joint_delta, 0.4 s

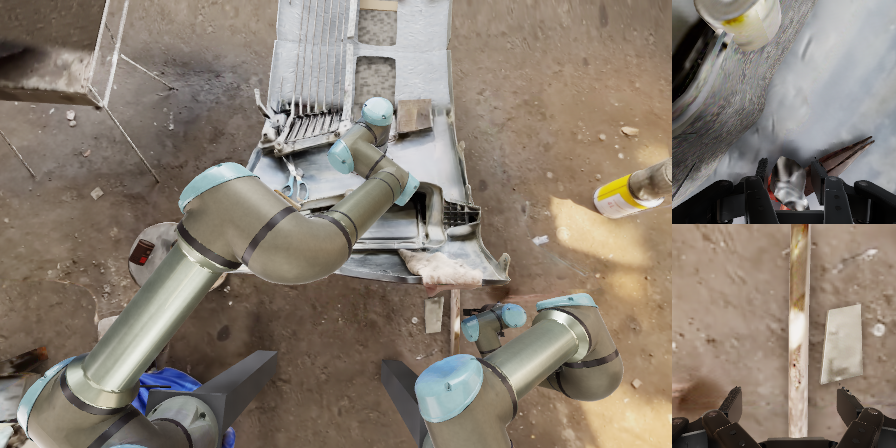R joints 23 31 69 -190 -90 -67, 275 -593 210, -1 0 -100, 0 100 0, 87. L joints 53 -12 54 -125 -98 9, 678 -97 629, -18 -3 -98, 68 72 -15, 43. Camera 286 -15 1715, 21 1 -98, 7 -100 0

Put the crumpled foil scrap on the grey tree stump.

R500500500500500500501 L500503500498500500499
